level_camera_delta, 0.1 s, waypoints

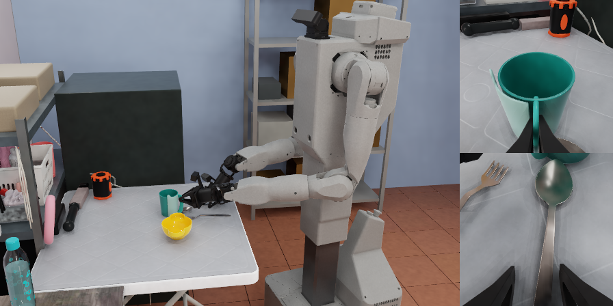R -99 915 1859, -55 72 -41, -59 1 80, 40. L -201 852 1775, -94 25 24, 25 -1 97, 5. Camera 931, 0 34 94, 100 0 0

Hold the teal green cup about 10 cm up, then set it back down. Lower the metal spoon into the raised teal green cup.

R501504501500500500460 L501503490499499499495
